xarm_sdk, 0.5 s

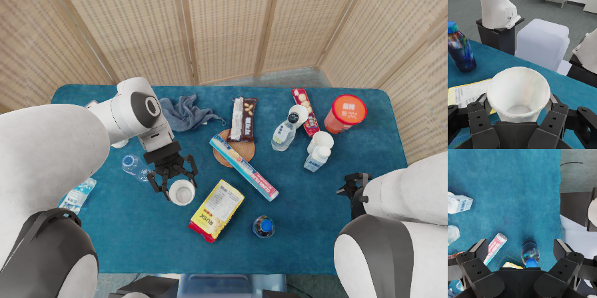R 328 -244 305, 0 1 -100, -100 1 0, 85. L 365 145 148, -70 -43 -57, -54 84 4, 65. Camera 244 13 849, 36 3 -93, 11 -99 1
right.set_servo_cartesian([327.7, -244.1, 305.2, 180.0, 0.5, -90.4])
right.set_gripper_position(849)
left.set_servo_cartesian([365.4, 144.8, 147.7, 176.3, -55.2, -144.0])
left.set_gripper_position(648)

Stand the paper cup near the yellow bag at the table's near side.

left.set_servo_cartesian([284.6, 139.4, 133.4, 179.2, -54.8, -163.1])
left.set_gripper_position(650)
